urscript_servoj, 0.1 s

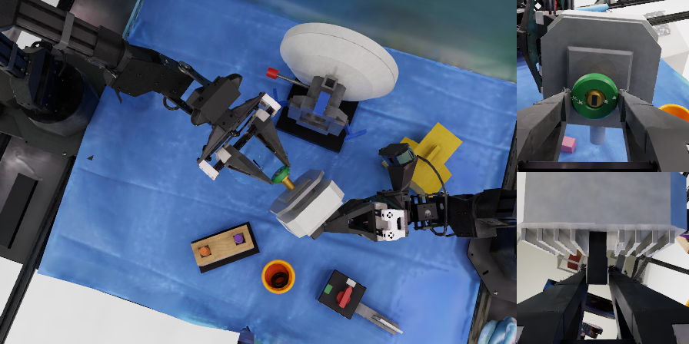R joints -3 17 62 -26 -89 82, -86 -80 177, -42 89 19, 16 27 -95, 12. L joints 11 -3 49 -132 48 148, -36 25 210, -40 -90 -15, -91 41 0, 32. Camera -185 8 911, 19 6 -98, 31 -95 0
servoj([-0.0440, 0.2929, 1.0802, -0.4583, -1.5542, 1.4266]) # right
rq_move(212) # right
servoj([0.1842, -0.0547, 0.8467, -2.3003, 0.8341, 2.5886]) # left
rq_move(137) # left

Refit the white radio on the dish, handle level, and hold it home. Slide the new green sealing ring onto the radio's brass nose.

servoj([-0.0502, 0.2888, 1.0755, -0.4631, -1.5442, 1.4326]) # right
rq_move(255) # right
servoj([0.1810, -0.0494, 0.8407, -2.2983, 0.8320, 2.5944]) # left
rq_move(255) # left
